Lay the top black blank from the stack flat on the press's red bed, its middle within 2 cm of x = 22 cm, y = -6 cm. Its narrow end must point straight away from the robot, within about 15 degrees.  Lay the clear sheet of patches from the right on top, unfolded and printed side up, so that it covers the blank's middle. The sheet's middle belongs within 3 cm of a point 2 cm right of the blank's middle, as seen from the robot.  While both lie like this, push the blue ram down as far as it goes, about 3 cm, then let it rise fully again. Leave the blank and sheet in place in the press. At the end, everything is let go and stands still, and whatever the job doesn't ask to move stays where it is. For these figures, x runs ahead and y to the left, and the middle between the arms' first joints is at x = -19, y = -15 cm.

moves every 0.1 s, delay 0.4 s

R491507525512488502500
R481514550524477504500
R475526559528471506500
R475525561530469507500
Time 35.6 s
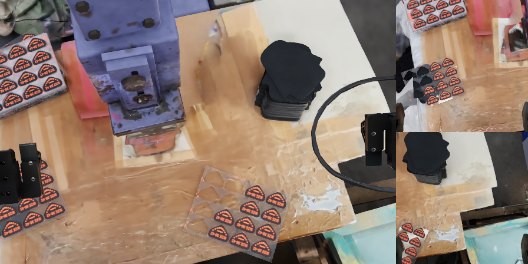C574 R568663302497586551600498508098 L431664289495588547600501510098

R475521559532469507500
R475519558532469507500
R474523557531469507500
R475526555529469507500
R478537547522473508500
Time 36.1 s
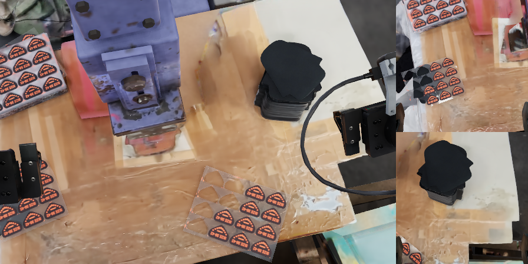C574 R561679314477576561595504531098 L431664289495588547600501510098

R480545541516476508500
R486528527512484506500
R491508515510490504500
R494488506510493502500
R495485504508495502500
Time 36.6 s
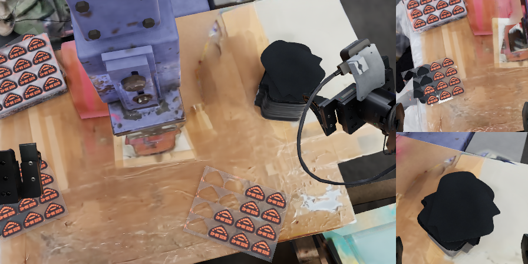C574 R552701334446557563578504563098 L431664289495588547600501510098

R496489501505496502500
R498492500503498501500
R499495500
R500496500
R501497500
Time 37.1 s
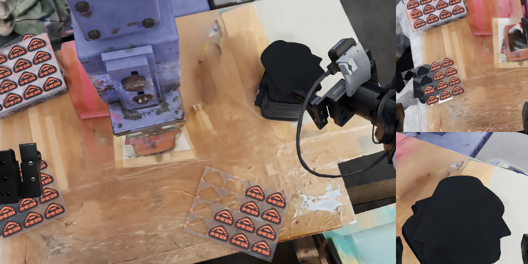C574 R550705337439550562572502569098 L431664289495588547600501510098

R501497500
R501498500
hold
hold
hold
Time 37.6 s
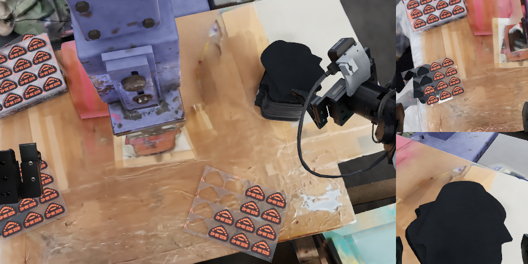C574 R549704337438549562571502570098 L431664289495588547600501510098

hold
R499516503
R497531506499500501500
R497534505
R497536502496500501500
R497528500496500501500
R498521501
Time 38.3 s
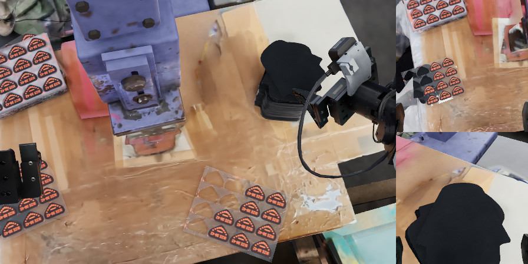C574 R549703338439548563571500570098 L431664289495588547600501510098

R498519500
R497521498496500501500
R497520497495500502500
R497520497495500502500
R497520497495500502500
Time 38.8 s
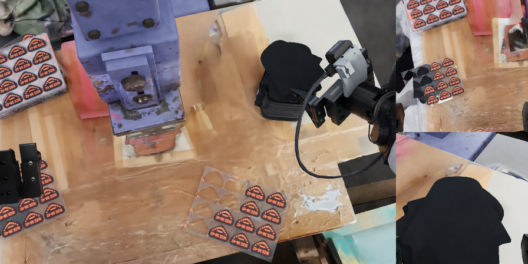C574 R550708340439547563571499570098 L431664289495588547600501510098

R496519496495500502500
R497516496496500501500
R498509498
R499502500
hold
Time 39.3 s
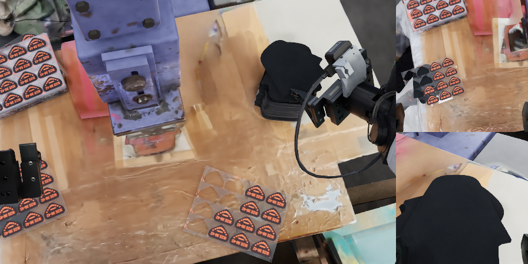C574 R550710340439548563572500570098 L431664289495588547600501510098

hold
hold
hold
R499501500499500500495
R499501500499500500495
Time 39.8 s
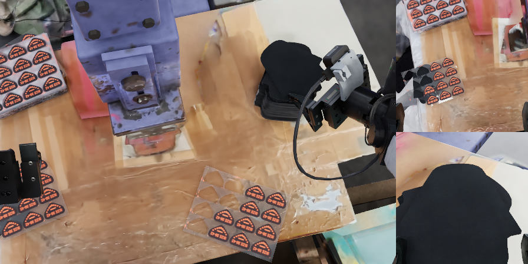C574 R550713339439549562572502570098 L431664289495588547600501510098

R499501500499500500490
R500500500499500500490
R500500500499501500490
R501500500500501500490
R501500500500501500490
R501500500500500500490
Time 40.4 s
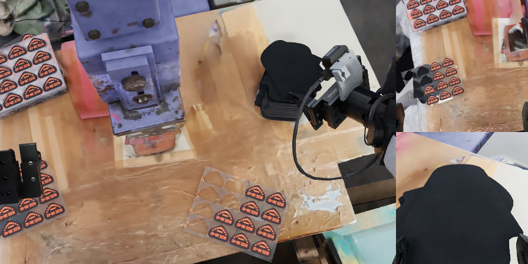C574 R549713339438549562571502570085 L431664289495588547600501510098

R501500500500500500495
R501500500500500500495
R500494500500500500495
R500488500500500500505
R501476500
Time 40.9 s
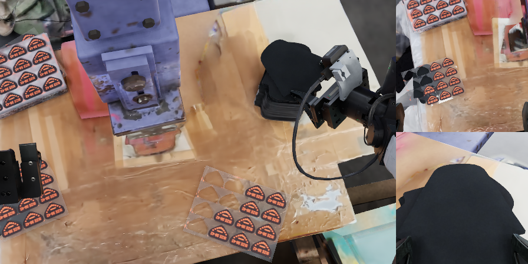C574 R549713339438549562572502570081 L431664289495588547600501510098

R501465500
R501466500
R501471500
R500481499
R500487500
R501486501
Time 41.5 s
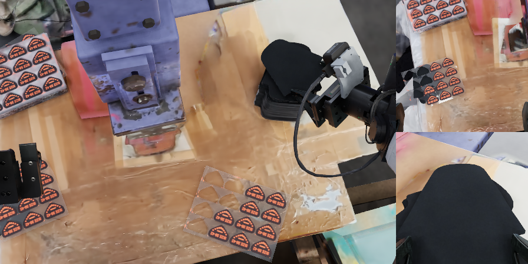C574 R549709339438550561572504570081 L431664289495588547600501510098

R501485502503500499500
R501485502504500499500
R501487503504500499500
R501493501
R501498501
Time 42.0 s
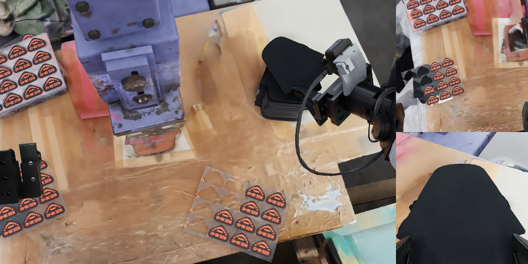C574 R549708338438551560572505570081 L431664289495588547600501510098

hold
hold
R490498489501514500500
R479495476501529501500
R464497457500535501500
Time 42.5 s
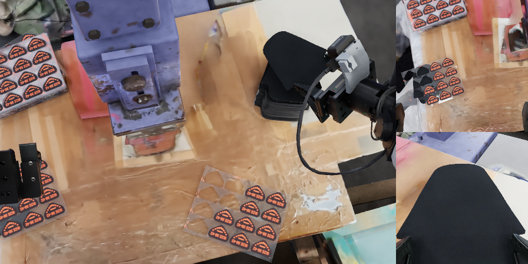C574 R549704339438549562572503570081 L431664289495588547600501510098

R462494453501537501500
R468497458503539502500
R472504460503541503500
R470515467504539505500
R469522474505537507500
R469537483505535506500
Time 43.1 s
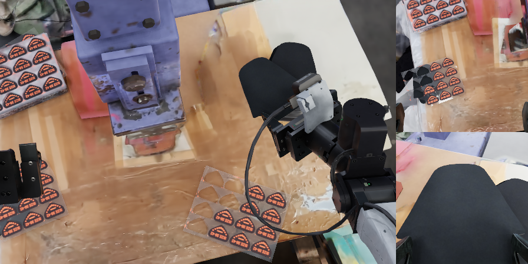C574 R533703321455550574586501552081 L431664289495588547600501510098

R467548488504533506500
R465554492504531503500
R461548495504528503500
R451528508506519504500
R446519515506510504500
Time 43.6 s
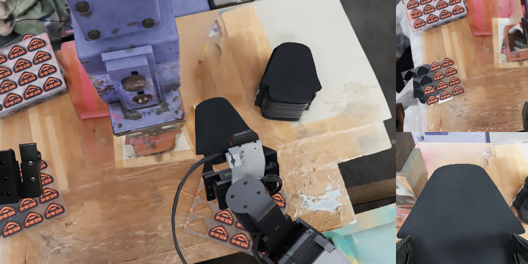C574 R507715302478551583597502525081 L431664289495588547600501510098

R455513524506505502500
R462513528507503500500
R478511534509502499500
R490509539511502499500
R504512532508503497500
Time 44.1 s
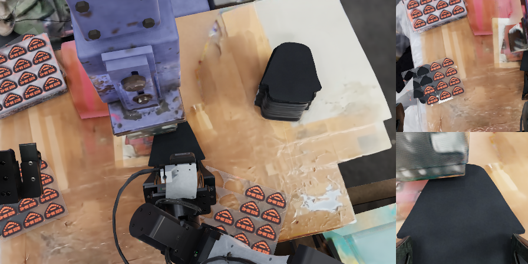C574 R486730302490551585599502511081 L431664289495588547600501510098

R511515525504504496500
R508512513502503497500
R505509506502502497500
R504509503502502498517
R505509503501502497517
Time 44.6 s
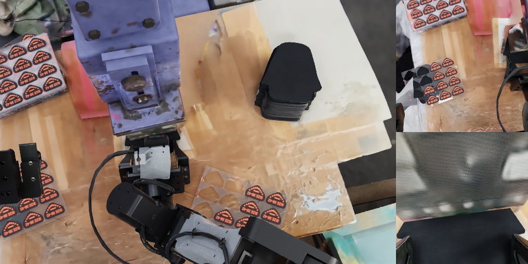C574 R476733313490545589599503510081 L431664289495588547600501510098

R506510502501502497511
R506510502501502497500
R506509502501502497500
R506506501501502498500
R505501501
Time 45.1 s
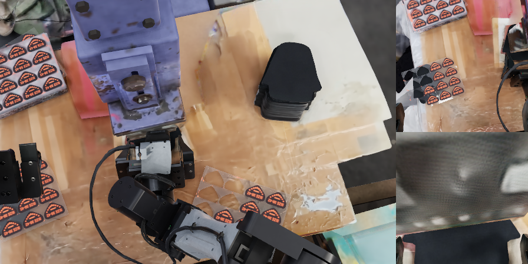C574 R476734315490544589599503510097 L431664289495588547600501510098

R504500501
R503501500
R502502499
R502502498
R502502498
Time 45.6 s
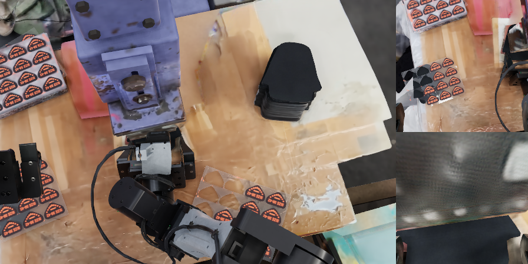C574 R477736316492543590600501508097 L431664289495588547600501510098

R501502498
R501502499
hold
hold
hold
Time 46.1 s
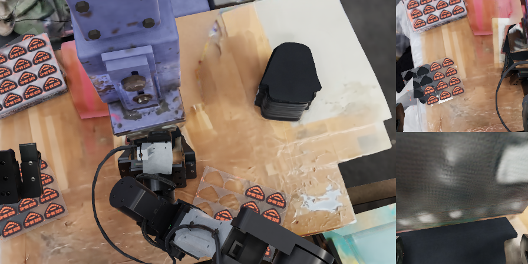C574 R478736316493543590600501508097 L431664289495588547600501510098

hold
R503496488499501499500
R507491475498503498500
R514488462497506497496
R518485453497508497500
R528483445497517498490
R540482441497525498490
R544480439497529499490
R544475438498530499490
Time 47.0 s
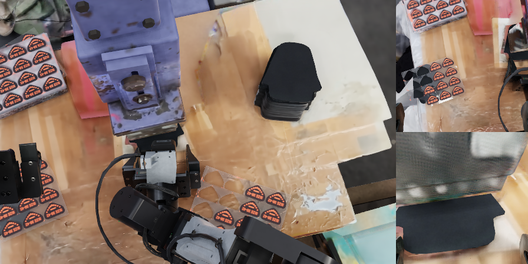C574 R481735307497545589600498504094 L431664289495588547600501510098

R532475441498526501490
R520477442498522501490
R516485459498516499490
R520494476498511495490
R523497489498508493490
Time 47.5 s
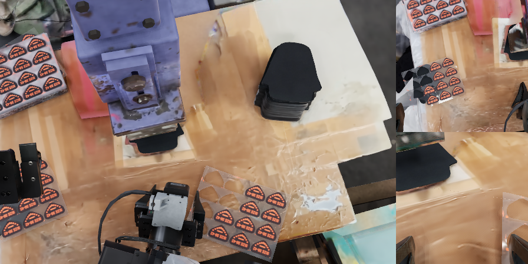C574 R488732288516551585598500481076 L431664289495588547600501510098

R518496495498505494490
R512496497498503495490
R510496497498502495490
R508496498499501495490
R506496498499501496490
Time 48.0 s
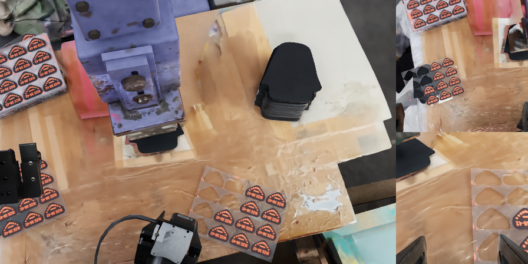C574 R490728276525552582595504468057 L431664289495588547600501510098

R504497499499500497490
R503498499499500498491
R501499500500500498495
hold
hold
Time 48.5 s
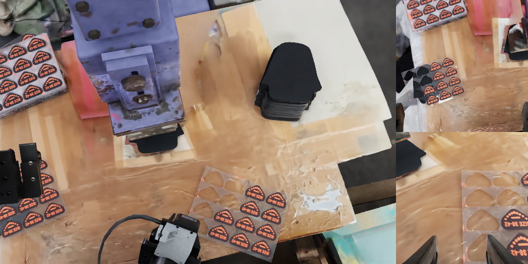C574 R492727276529552580594501466036 L431664289495588547600501510098

hold
hold
hold
hold
hold
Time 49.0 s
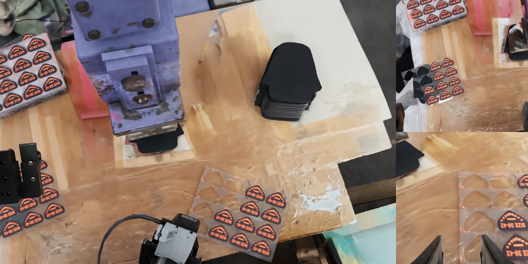C574 R492726276530552580594499466032 L431664289495588547600501510098

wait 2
R499514506501499502500
R497528511501498504500
R501532510501499503500
R503528506501499500500
R501517503
R501510501501498500500
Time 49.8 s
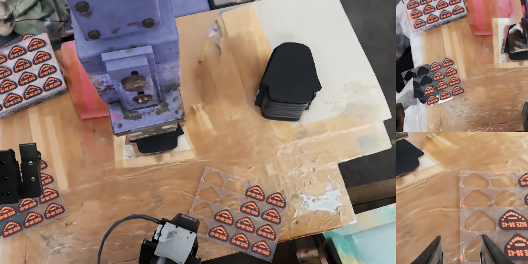C574 R492729276529552580594500465032 L431664289495588547600501510098

R501506501
R501504501
R501503501501498499495
R501503501501499499495
R501504501501499500492
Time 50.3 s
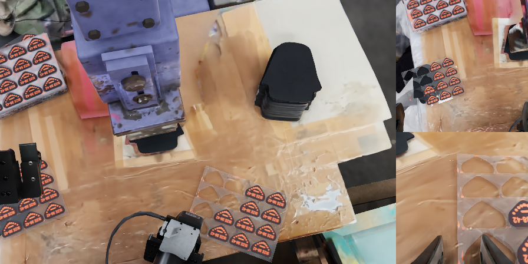C574 R493736278530552580594500465032 L431664289495588547600501510098

R501503501500499500492
R500503500500499500492
R499503500499500501492
R498503499499500502492
R497503499499501502493
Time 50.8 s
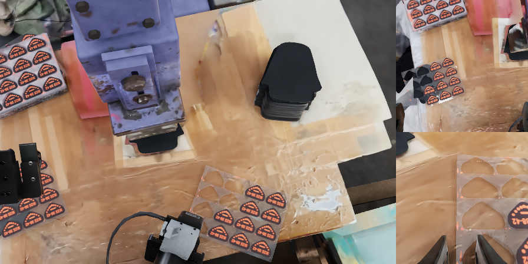C574 R494737278530551581594499466023 L431664289495588547600501510098

R498503499499501502494
R499502498498501502495
R500502498498501501495
R500502498498501501495
R500502498498501501495
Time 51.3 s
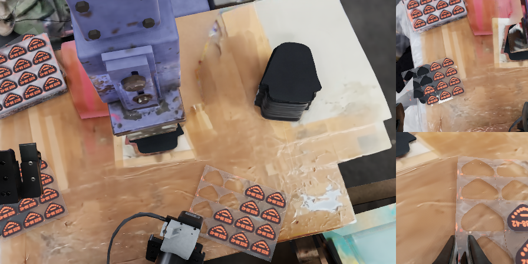C574 R494737278529550582594499467010 L431664289495588547600501510098

R500502498498501501506
R500502499
hold
hold
R497492513502498499500
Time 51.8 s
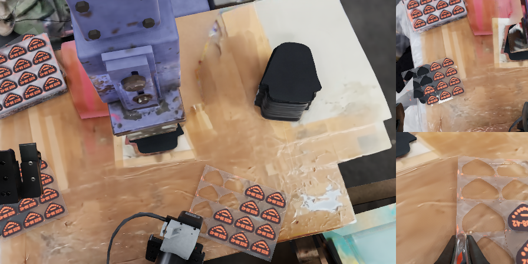C574 R494737278529550582594499467009 L431664289495588547600501510098

R495484526504496497500
R497476543507497497500
R500470555509500497500
R502468561512502496500
R501465562515503494500
R490468557515503494500
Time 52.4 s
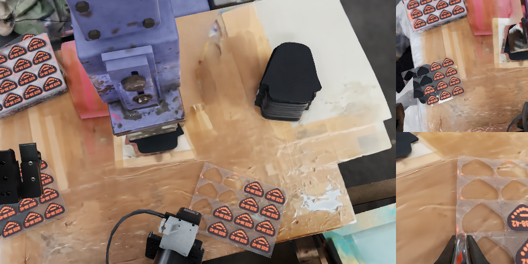C574 R494736281529551581595498468009 L431664289495588547600501510098

R483475552514504493500
R487482533512502492500
R498485517509500491500
R506482506508499490500
R506481505508499491500
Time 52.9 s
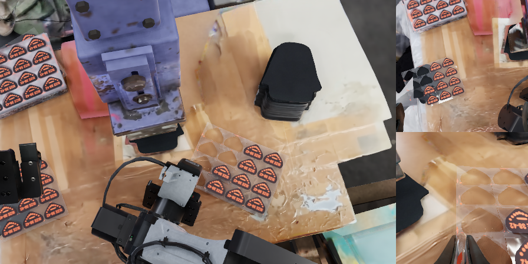C574 R491732305535548581591504459009 L431664289495588547600501510098

R506481505508499491500
R506481505508499492500
R506482504508500493500
R505485503507500494500
R504487502505500496500
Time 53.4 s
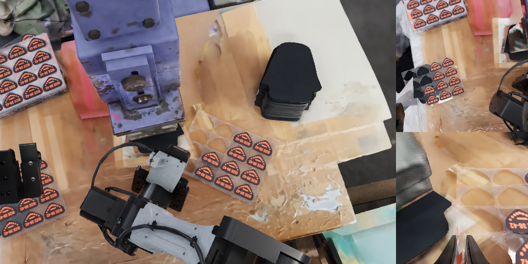C574 R488733308536546581591503458009 L431664289495588547600501510098

R503491501504500497500
R501494500
R501496500
R500498499
hold
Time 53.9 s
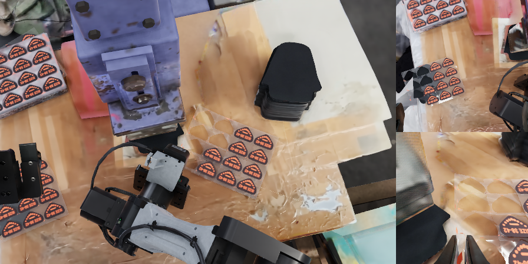C574 R490730309538539584591500459009 L431664289495588547600501510098

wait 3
R481499504499495501500
R462499509499491501500
R444496513501482503500
R430496514502474505500
R431501509501467503500
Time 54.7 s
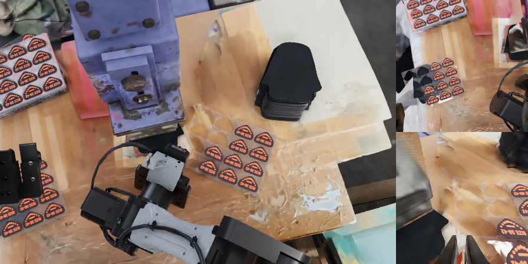C574 R490729310539537584591498459009 L431664289495588547600501510098

R432499507500463502500
R437496506500464504500
R439492504501466506500
R452499501499475506500
R466507499496482506500
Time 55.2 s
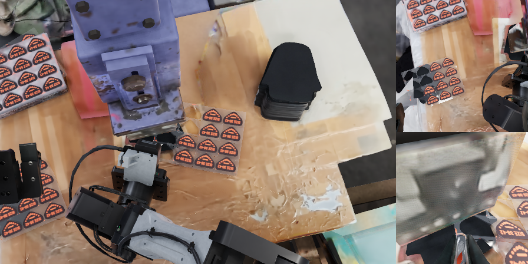C574 R474730312516537591599495485009 L431664289495588547600501510098

R476511499495489505500
R484516500494494504500
R487514501495496504500
R488512501496496504500
R486510500497496504517
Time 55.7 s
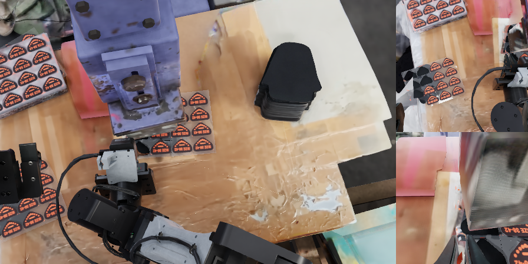C574 R463731312493541591599495510009 L431664289495588547600501510098

R486509501498497504517
R487509501498497504511
R487508502498497504500
R489508501498498504500
R492506501499499503500
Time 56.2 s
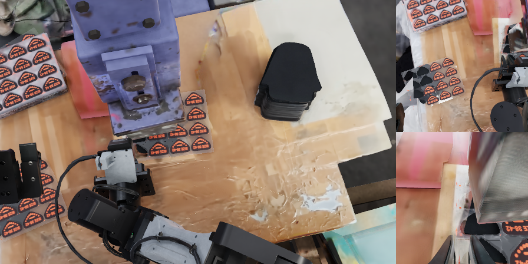C574 R462732311491543590599495512019 L431664289495588547600501510098

R495503501500499503500
R497499501
R499498501
hold
hold
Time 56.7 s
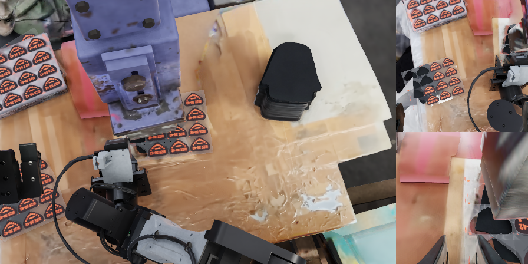C574 R460735311488545588599498514025 L431664289495588547600501510098

R503501499
R503501499
R503501499
R503501499
R503501499
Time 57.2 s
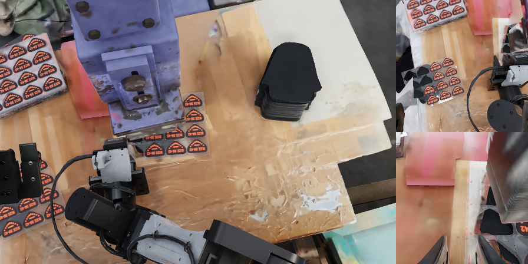C574 R458734311487544589599500515025 L431664289495588547600501510098

R502501499
hold
hold
hold
hold
hold
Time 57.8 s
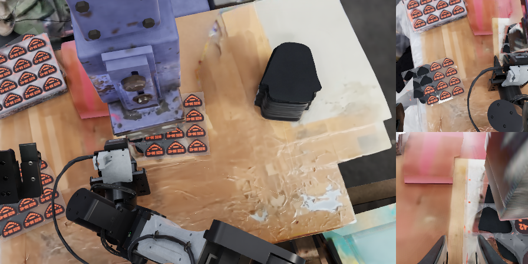C574 R459735311487545588599500515025 L431664289495588547600501510098

R505491488499500496500
R510484476497500492500
R522471467492488474495
R527456461487476459495
R525450467486466450492
R522454474485460447492
R515462480489453447492
R512465485492447449494
R513465489493444451495
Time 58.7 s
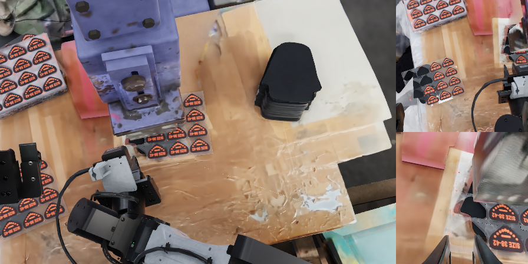C574 R467724302489555583591472531018 L431664289495588547600501510098

R512461494493443453495
R510461495493443454495
R510463494493443454500
R513467491493443453500
R516468490492443453500
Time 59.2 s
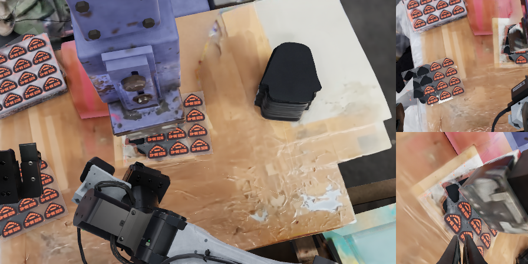C574 R472712298483569570537438569004 L431664289495588547600501510098

R515471495492444454500
R514476499491445453500
R510489508492453460500
R507498513493460468500
R505505523494471478500
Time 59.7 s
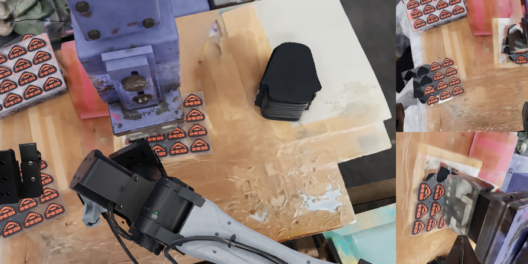C574 R475693300481581556449443565000 L431664289495588547600501510098

R501505532495478485500
R499505522496486491500
R500505508496490494500
R502505495495493496500
R501502496496496497500
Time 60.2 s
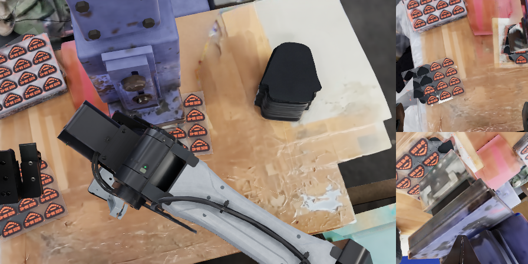C574 R476688309487586549413466537000 L431664289495588547600501510098

R501502496496497498500
R501502497497498499500
R501503497497499499500
R501504498
R501503499
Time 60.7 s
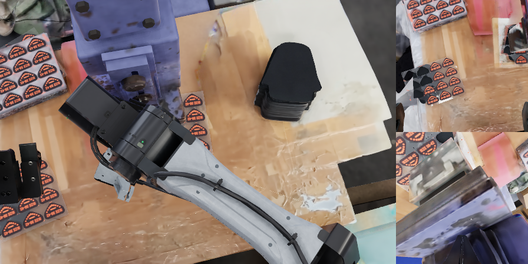C574 R475688314488587547408472529000 L431664289495588547600501510098

hold
hold
hold
hold
hold
